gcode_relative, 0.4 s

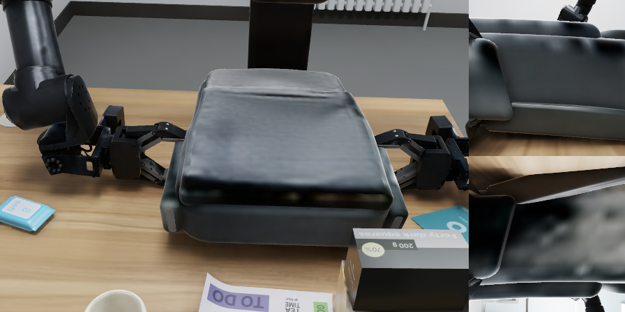R 291 -181 64, 0 100 -3, -3 3 100, 76. L 290 150 66, 1 -100 -1, 2 1 -100, 77. Camera 1016 -82 609, -80 -1 -60, -3 100 2

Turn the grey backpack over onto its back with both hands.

T1 G91 G1 X0.2 Y-0.6 Z-6.9 A0.2 B0.0 C0.0 S37.1
T2 G91 G1 X0.3 Y-0.6 Z-6.8 A0.0 B0.0 C0.0 S39.0
